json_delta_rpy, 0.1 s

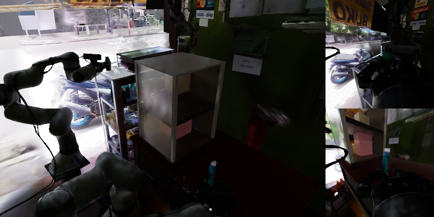R 236 -637 48, 82 57 0, 57 -82 1, 42. L 430 398 306, 88 47 0, 47 -88 0, 37. Camera -330 -889 677, 64 61 -46, 69 -72 0

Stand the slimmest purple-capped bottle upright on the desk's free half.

{"right": {"position": {"x": -12.0, "y": 2.4, "z": 9.9}, "rotation": {"roll": -0.6, "pitch": 1.1, "yaw": 1.7}}, "left": {"grip": 0.00}}
